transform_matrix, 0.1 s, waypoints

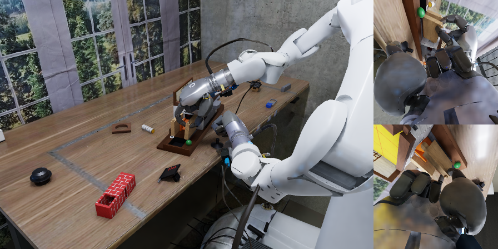R 432 172 86, 12 3 -99, -97 -22 -13, 12, tips -64 -149 226, -63 -170 226, -38 -144 129, -10 -143 128, 2 -156 117. L 340 138 54, 82 -9 -56, 39 -62 68, 71, tips -75 123 224, -74 208 224, -30 148 125, -9 148 127, 6 160 114. Camera -58 863 550, 51 -71 -48, -81 -58 0
right matrix: 0.217 -0.968 0.125 0.432 -0.976 -0.216 0.026 0.172 0.002 -0.127 -0.992 0.086; gripper: 0.012; thumb: -0.064 -0.149 0.226; index: -0.063 -0.170 0.226; middle: -0.038 -0.144 0.129; ring: -0.010 -0.143 0.128; little: 0.002 -0.156 0.117
left matrix: 0.410 0.394 0.823 0.340 0.777 -0.623 -0.089 0.138 0.477 0.676 -0.561 0.054; gripper: 0.071; thumb: -0.075 0.123 0.224; index: -0.074 0.208 0.224; middle: -0.030 0.148 0.125; ring: -0.009 0.148 0.127; little: 0.006 0.160 0.114

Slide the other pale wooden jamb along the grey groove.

right matrix: 0.213 -0.968 0.130 0.435 -0.977 -0.211 0.030 0.168 -0.001 -0.134 -0.991 0.079; gripper: 0.000
left matrix: 0.413 0.393 0.822 0.340 0.775 -0.625 -0.091 0.138 0.478 0.674 -0.563 0.054; gripper: 0.074; index: -0.074 0.207 0.224
